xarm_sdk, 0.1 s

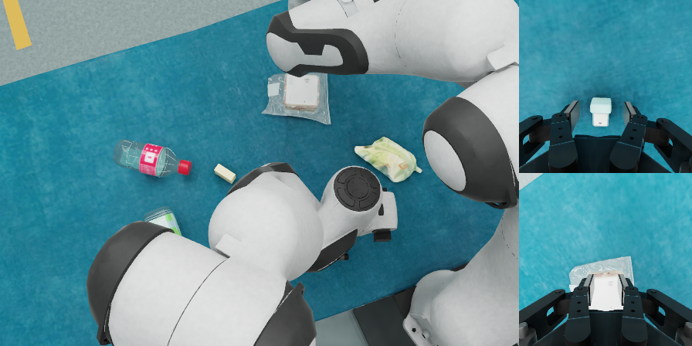R 555 -201 115, 1 0 -100, -53 -85 -1, 30. L 217 -111 28, 0 -1 -100, -93 37 0, 52. Camera 60 100 1191, 27 -10 -96, -39 -92 -1
right.set_servo_cartesian([554.6, -201.0, 115.1, -179.7, -0.3, -31.9])
right.set_gripper_position(296)
left.set_servo_cartesian([217.2, -111.3, 28.3, -179.8, -0.4, -111.5])
left.set_gripper_position(518)

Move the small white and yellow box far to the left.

right.set_servo_cartesian([554.7, -201.0, 115.2, -179.8, -0.3, -32.0])
right.set_gripper_position(297)
left.set_servo_cartesian([218.3, -113.2, 24.9, -180.0, -0.3, -111.5])
left.set_gripper_position(516)
